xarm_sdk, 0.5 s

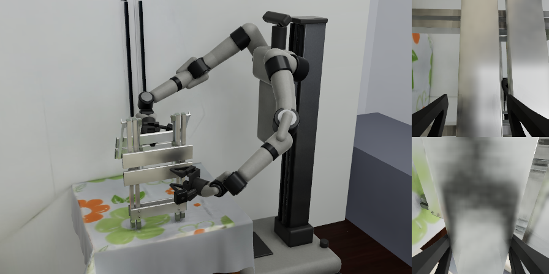R 545 78 272, 14 84 -53, 0 54 84, 55. L 513 245 221, 63 -78 8, 0 11 99, 60. Camera 935 1688 919, -33 -88 -34, -94 35 0
right.set_servo_cartesian([544.7, 77.9, 271.8, 122.3, 4.2, 173.4])
right.set_gripper_position(522)
left.set_servo_cartesian([513.3, 245.5, 220.5, 85.2, 3.7, 38.6])
left.set_gripper_position(568)

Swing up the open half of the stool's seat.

right.set_servo_cartesian([545.0, 77.9, 272.3, 122.3, 4.3, 173.4])
right.set_gripper_position(134)
left.set_servo_cartesian([519.3, 237.2, 220.5, 85.2, 3.9, 38.6])
left.set_gripper_position(578)
